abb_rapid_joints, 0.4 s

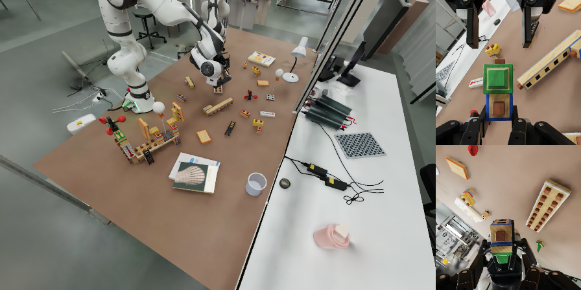R joints 7 4 12 -135 76 117 6, 414 -167 228, -17 85 -50, -67 -47 -57, 55. L joints -73 29 13 -110 112 156 -92, 422 -96 166, 74 -43 -52, -67 -46 -58, 32. Camera 865 -1173 860, -23 55 -80, 89 46 6
T_ROB_R: MoveAbsJ [7.2,3.9,12.4,-135.4,75.5,117.2,6.2], vmax, fine, tool0;
T_ROB_R: g_MoveTo 54.8;
T_ROB_L: MoveAbsJ [-72.8,29.4,13.1,-109.5,111.5,156.1,-92.4], vmax, fine, tool0;
T_ROB_L: g_MoveTo 31.9;

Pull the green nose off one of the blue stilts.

T_ROB_R: MoveAbsJ [7.2,3.7,12.4,-135.7,75.6,117.2,6.2], vmax, fine, tool0;
T_ROB_R: g_MoveTo 54.9;
T_ROB_L: MoveAbsJ [-73.5,29.7,13.7,-109.2,112.0,156.2,-93.2], vmax, fine, tool0;
T_ROB_L: g_MoveTo 0.0;
